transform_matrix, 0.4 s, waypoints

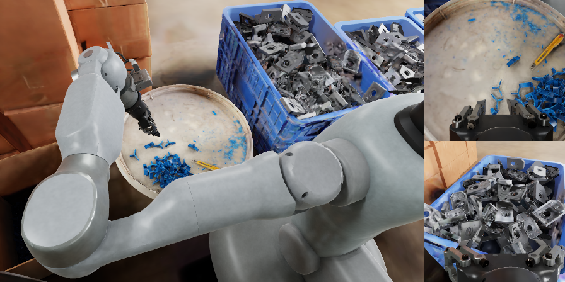R 296 -447 204, 72 33 -61, 40 -92 -2, 97. L 369 385 95, 5 -37 -93, -99 -12 0, 36. Camera -125 468 811, 48 -28 -83, -31 -94 14
right matrix: 0.564 0.403 0.721 0.296 0.233 -0.915 0.329 -0.447 0.792 -0.018 -0.610 0.204; gripper: 0.097
left matrix: 0.106 -0.993 0.048 0.369 -0.922 -0.116 -0.370 0.385 0.373 -0.005 -0.928 0.095; gripper: 0.036

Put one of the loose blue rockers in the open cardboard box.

left matrix: 0.127 -0.990 0.053 0.372 -0.919 -0.138 -0.369 0.349 0.373 -0.001 -0.928 0.028
